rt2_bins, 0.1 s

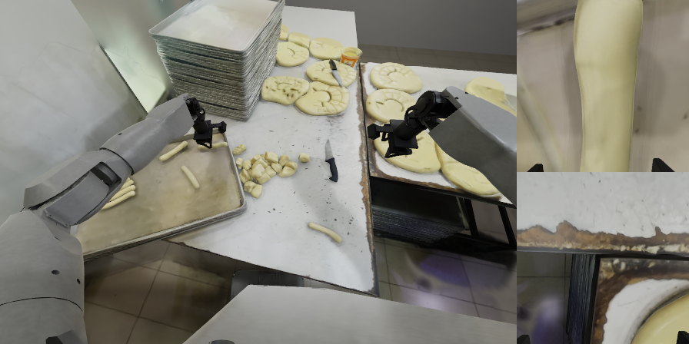R 572 -377 251, 13 -5 -99, 99 -9 13, 65. L 691 317 102, 1 -13 -99, -100 -8 0, 50. Base. Head 2 60. Camera 156 64 765, 50 2 -87, 4 -100 0

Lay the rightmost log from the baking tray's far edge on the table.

0 128 128 128 128 128 128 67 128 127 125 127 128 128 112 128 128 128 128 128
